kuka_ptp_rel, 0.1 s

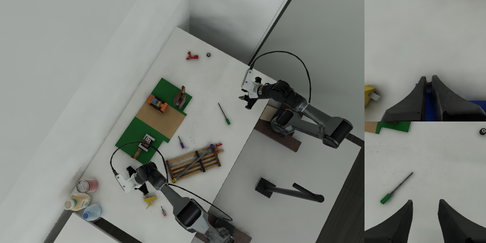R joints -10 56 -38 14 51 -26, 224 -300 159, 46 7 -88, 14 -99 0, 31. L joints -14 126 -90 34 58 -98, 455 300 30, 19 47 -86, 91 -41 -2, 7. Camera 291 131 1440, 8 -14 -99, -86 -50 0

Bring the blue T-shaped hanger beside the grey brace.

R: GRIP(30.6)
L: PTP_REL {A1 0.06, A2 -2.10, A3 1.69, A4 -1.77, A5 -0.79, A6 4.43}
L: GRIP(0.0)
